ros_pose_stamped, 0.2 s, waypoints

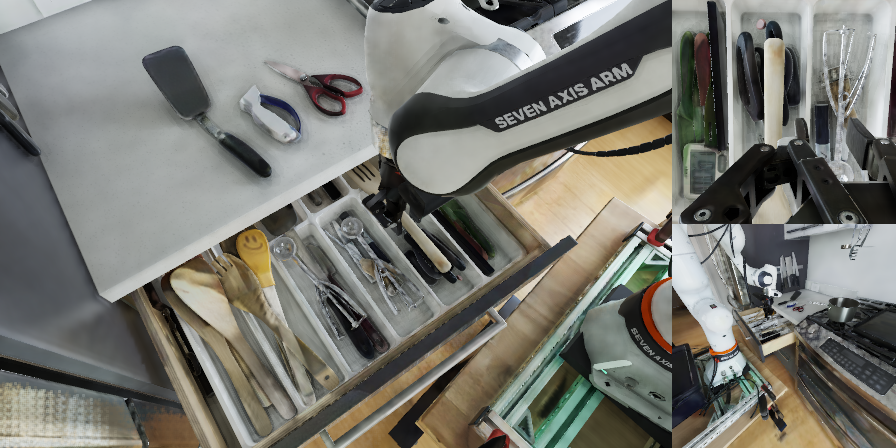R 360 153 -3, -22 4 -98, 15 99 0, 35. Camera 209 442 591, 33 -31 -89, -68 -73 0
pose: {position: {x: 0.3601, y: 0.1532, z: -0.0026}, orientation: {x: -0.074, y: -0.991, z: -0.010, w: 0.110}}
gripper: {position: 0.0352}

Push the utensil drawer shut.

pose: {position: {x: 0.2953, y: 0.2037, z: 0.0034}, orientation: {x: -0.079, y: -0.992, z: -0.008, w: 0.100}}
gripper: {position: 0.0282}
